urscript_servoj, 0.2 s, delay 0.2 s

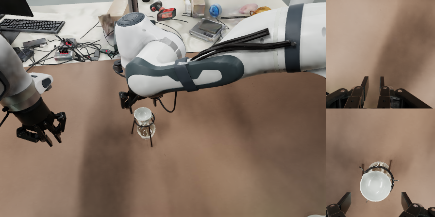R joints 32 36 21 -83 -14 115 41, 468 9 197, 0 -1 -100, 24 -97 1, 86. L joints -25 -14 -6 -141 -8 122 -47, 351 293 231, -13 -5 -99, 37 -93 0, 22. Camera -2 -12 811, 60 -7 -80, -12 -99 -1
servoj([0.5663, 0.6289, 0.3655, -1.4402, -0.2385, 2.0136, 0.7147]) # right
rq_move(7) # right
servoj([-0.4447, -0.2373, -0.1041, -2.4693, -0.1405, 2.1353, -0.8269]) # left
rq_move(190) # left

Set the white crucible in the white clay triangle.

servoj([0.4920, 0.4296, 0.3914, -1.6237, -0.1724, 2.0015, 0.6659]) # right
